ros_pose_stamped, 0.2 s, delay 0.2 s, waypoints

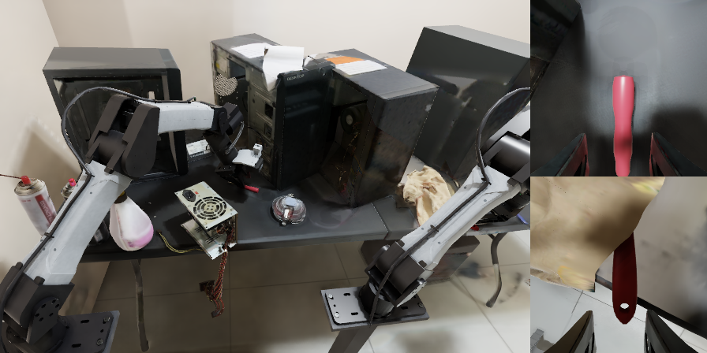R 174 -686 67, 24 14 -96, 44 -90 -2, 32. L 403 -68 36, -4 -47 -88, -86 46 -21, 40. Camera -244 -3 566, 77 -15 -62, -14 -99 7
right_pose: {position: {x: 0.1743, y: -0.6863, z: 0.0668}, orientation: {x: -0.965, y: -0.225, z: -0.132, w: 0.041}}
right_gripper: {position: 0.0323}
left_pose: {position: {x: 0.4033, y: -0.0677, z: 0.0360}, orientation: {x: 0.478, y: -0.844, z: 0.203, w: 0.136}}
left_gripper: {position: 0.0403}

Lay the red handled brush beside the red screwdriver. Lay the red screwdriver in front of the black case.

right_pose: {position: {x: 0.1800, y: -0.6862, z: 0.0448}, orientation: {x: -0.964, y: -0.226, z: -0.133, w: 0.040}}
right_gripper: {position: 0.0319}
left_pose: {position: {x: 0.4033, y: -0.0720, z: 0.0085}, orientation: {x: 0.473, y: -0.848, z: 0.196, w: 0.141}}
left_gripper: {position: 0.0404}
